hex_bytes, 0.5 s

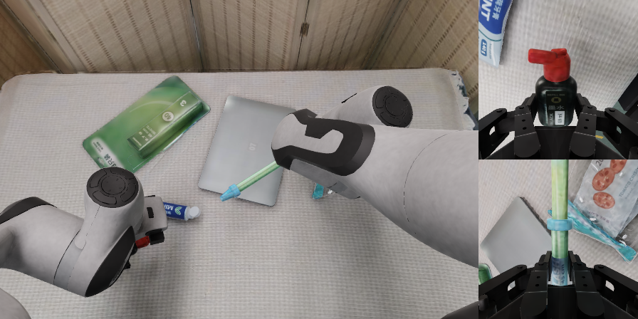R 145 735 367, -21 94 29, 51 35 -78, 19. L -290 754 129, -30 95 -9, 30 0 -95, 45. Camera 863, -3 91 41, 100 3 0

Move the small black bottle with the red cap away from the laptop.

8DDABC6F47CC80B830FFF6F07B88787897FE6D0EFF
